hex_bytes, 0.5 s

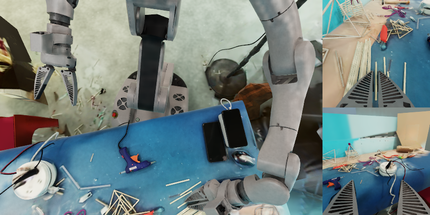R -361 585 150, -16 38 -91, -98 2 18, 119. L 109 747 -219, -56 75 -34, -52 0 86, 11. Base. Camera 765, 0 98 21, 100 0 0

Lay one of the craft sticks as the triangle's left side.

8028007FB80080080002080A8007FB7E480580BFFF800800800
